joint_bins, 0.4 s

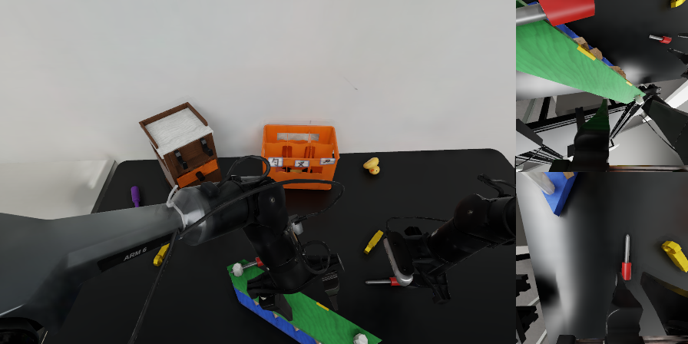R joints 4 99 -36 21 32 -105, 230 -244 47, -3 18 -98, 100 -1 -4, 29. L joints -47 102 -67 -34 60 -36, 151 -25 160, -34 -38 -86, 12 -93 36, 67. Camera 27 36 628, 65 3 -76, -1 -100 -4

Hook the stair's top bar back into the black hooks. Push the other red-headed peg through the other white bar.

129 128 127 125 129 132 78 135 128 133 121 127 84 173
